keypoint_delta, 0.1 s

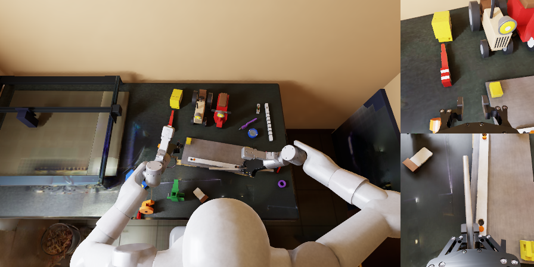R 181 1126 350, -67 74 3, 5 1 100, 10. L -122 1111 474, 21 59 78, 97 -1 -26, 31. Camera 1191, 0 91 42, 100 0 0

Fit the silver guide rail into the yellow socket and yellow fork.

R485498525501500511500500491 L500500500505500499496500501
